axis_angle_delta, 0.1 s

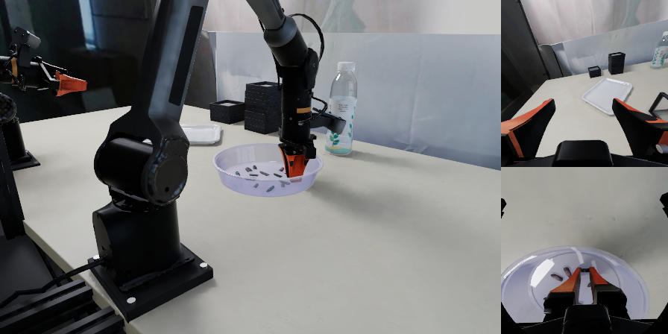R 371 -249 14, 0 0 -100, -57 -82 0, 18. L 170 294 177, 98 3 -21, -1 -98 -17, 100. Camera -194 -637 289, 69 63 -36, 67 -74 0

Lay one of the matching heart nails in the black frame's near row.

right position: -0.5 0.6 3.6; rotation: 0.08 -0.19 0.98 5.9; gripper: 1.4
